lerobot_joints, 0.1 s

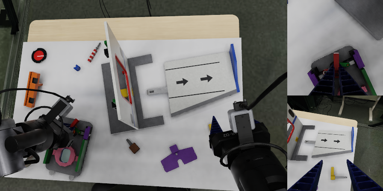R joints 49 -63 -1 -138 -14 20 -56, 243 -320 200, 72 19 -67, 26 -97 0, 57. L joints -20 51 -66 -118 16 62 48, 223 143 43, 28 -18 -94, -58 -82 -1, 11. Camera 155 -203 856, 21 13 -97, 3 -99 -13
{"right_j1.pos": 48.9, "right_j2.pos": -63.4, "right_j3.pos": -0.7, "right_j4.pos": -137.8, "right_j5.pos": -14.0, "right_j6.pos": 20.1, "right_j7.pos": -55.7, "right_grip.pos": 55, "left_j1.pos": -20.2, "left_j2.pos": 50.9, "left_j3.pos": -65.5, "left_j4.pos": -118.5, "left_j5.pos": 15.8, "left_j6.pos": 62.4, "left_j7.pos": 48.3, "left_grip.pos": 10}

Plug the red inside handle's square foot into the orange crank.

{"right_j1.pos": 48.9, "right_j2.pos": -63.4, "right_j3.pos": -0.7, "right_j4.pos": -137.8, "right_j5.pos": -14.0, "right_j6.pos": 20.1, "right_j7.pos": -55.7, "right_grip.pos": 56, "left_j1.pos": -18.3, "left_j2.pos": 49.6, "left_j3.pos": -63.9, "left_j4.pos": -118.7, "left_j5.pos": 13.8, "left_j6.pos": 64.2, "left_j7.pos": 43.8, "left_grip.pos": 0}
